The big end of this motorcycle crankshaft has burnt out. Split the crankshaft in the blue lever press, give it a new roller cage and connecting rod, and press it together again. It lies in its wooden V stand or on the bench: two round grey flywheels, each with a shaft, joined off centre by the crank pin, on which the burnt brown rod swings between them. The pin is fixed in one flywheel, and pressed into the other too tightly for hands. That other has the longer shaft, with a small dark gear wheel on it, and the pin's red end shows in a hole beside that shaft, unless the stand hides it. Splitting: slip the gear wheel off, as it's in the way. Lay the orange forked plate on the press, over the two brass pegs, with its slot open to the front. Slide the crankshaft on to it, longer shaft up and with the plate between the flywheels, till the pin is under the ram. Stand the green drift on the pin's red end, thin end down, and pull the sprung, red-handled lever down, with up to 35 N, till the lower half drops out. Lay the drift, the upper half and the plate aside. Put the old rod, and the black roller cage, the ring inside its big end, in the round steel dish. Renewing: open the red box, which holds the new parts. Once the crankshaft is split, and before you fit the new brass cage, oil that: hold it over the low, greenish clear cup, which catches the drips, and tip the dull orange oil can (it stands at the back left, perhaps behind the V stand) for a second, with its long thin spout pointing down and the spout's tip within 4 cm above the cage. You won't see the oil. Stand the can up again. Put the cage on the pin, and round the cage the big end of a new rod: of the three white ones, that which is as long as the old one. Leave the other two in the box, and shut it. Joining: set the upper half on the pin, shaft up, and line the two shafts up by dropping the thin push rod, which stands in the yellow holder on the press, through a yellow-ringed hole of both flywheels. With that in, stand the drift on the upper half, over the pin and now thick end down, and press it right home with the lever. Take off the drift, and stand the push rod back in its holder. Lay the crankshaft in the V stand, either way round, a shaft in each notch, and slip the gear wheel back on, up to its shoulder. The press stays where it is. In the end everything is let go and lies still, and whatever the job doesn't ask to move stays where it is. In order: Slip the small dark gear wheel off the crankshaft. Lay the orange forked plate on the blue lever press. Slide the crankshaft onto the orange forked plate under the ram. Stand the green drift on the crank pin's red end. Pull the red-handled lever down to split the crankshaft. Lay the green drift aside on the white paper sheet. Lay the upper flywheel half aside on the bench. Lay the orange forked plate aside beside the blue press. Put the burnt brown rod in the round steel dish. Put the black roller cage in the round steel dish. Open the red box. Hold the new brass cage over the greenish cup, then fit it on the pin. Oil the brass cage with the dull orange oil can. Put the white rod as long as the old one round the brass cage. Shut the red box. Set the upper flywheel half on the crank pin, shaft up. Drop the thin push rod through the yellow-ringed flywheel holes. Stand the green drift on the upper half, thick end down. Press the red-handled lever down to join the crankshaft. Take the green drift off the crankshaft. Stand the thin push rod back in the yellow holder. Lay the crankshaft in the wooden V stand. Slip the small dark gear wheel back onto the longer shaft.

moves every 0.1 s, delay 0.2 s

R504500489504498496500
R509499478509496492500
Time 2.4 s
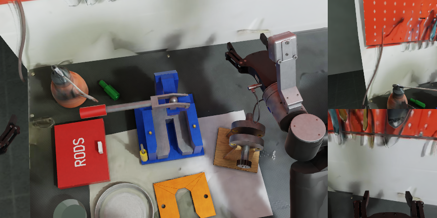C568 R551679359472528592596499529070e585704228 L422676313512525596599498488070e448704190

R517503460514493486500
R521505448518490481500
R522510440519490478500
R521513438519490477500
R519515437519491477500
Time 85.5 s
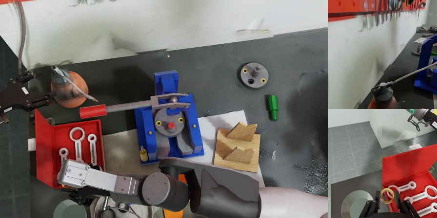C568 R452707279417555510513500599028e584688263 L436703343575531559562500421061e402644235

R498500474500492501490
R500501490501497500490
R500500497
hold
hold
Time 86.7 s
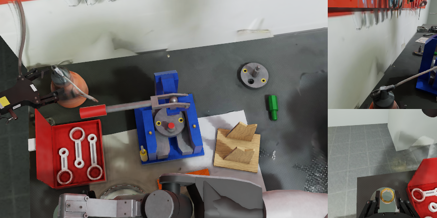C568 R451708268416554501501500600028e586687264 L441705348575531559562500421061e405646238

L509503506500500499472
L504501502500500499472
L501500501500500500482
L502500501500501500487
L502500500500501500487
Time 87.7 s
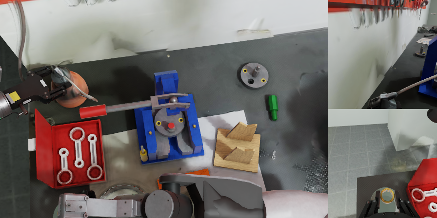C568 R451708268416554501501500600028e586687264 L444706350575530559562500421047e407647241

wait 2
L500487501
L500475501
L497461500502499501490
L494455498504499501490
L487446490507499503490
L482441483509498506490
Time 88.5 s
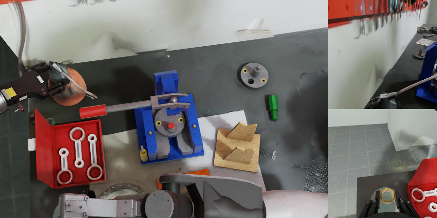C568 R451708268416554501501500600028e586687264 L444696349575532559562501421047e402641234

L479437473511500507490e477483449
L480439467511502508490e481490447
L481441462512505507490
L484443457512508507490
L485447455512509508490
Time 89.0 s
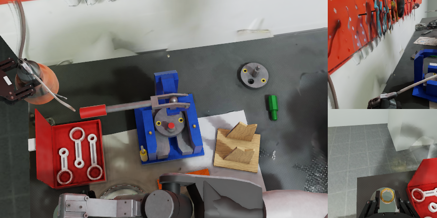C568 R451708268416554501501500600028e586687264 L435670333572534561557521421047e394633214

L486447454512509508490
L488449454513508507490
L490452455513506507490
L495466467513504508490
L499476478514502508490
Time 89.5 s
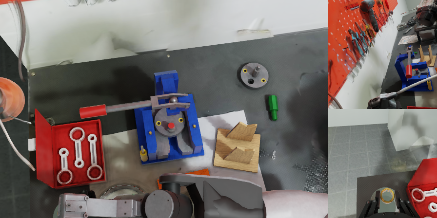C568 R451708268416554501501500600028e586687264 L430649308576535555539543419047e392632194

L506490489517504509490
L510498497521506511490
L514505498521508512490
L515507495521508511490
L516506492521507510490
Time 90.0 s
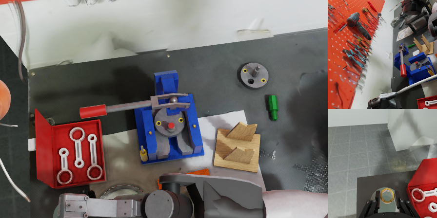C568 R451708268416554501501500600028e586687264 L433645303574532559520573435047e393635184

L517507488521507510490
L517507484522507509490
L517507481522507508490
L513505484516506505490e503497488
L510501488512505503490e502495492
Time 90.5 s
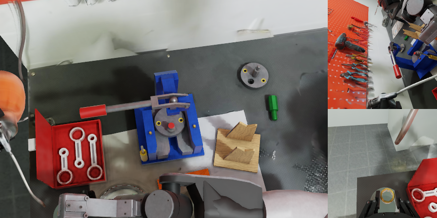C568 R451708268416554501501500600028e586687264 L441651297576524560495595468047e394636180

L505501494506502501490
L502498498
L500497500
L499497500
L499497500
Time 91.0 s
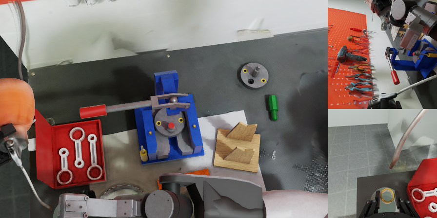C568 R451707268416554501501500600028e586687264 L444651294578520559492597478047e396636176

L499497500
L500497500
L500497500
L500497500
L500497500
L500497500
L500498500
L500498501
L500498501
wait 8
L502503493505501502490
L505507487510501504490
L508510482512501504490
L508510481514501504490
L507510482513501504490
L506509484512500503490
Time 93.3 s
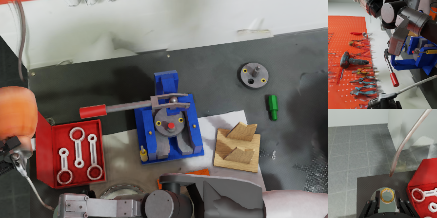C568 R451707268416554501501500600028e586687264 L446655288578515561484599496047e398638171

L505509485511500503490
L505510486509500503490e507499486
L504509488508499502490e505495489
L504511488506500502490
L502507493503500501490
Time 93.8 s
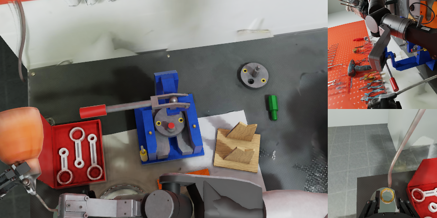C568 R451707268416554501501500600028e586687264 L449659281578508563477596516047e401641164

L501502498
hold
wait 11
L496493510493499497490
L491486520487498494490
L489482527481499494490
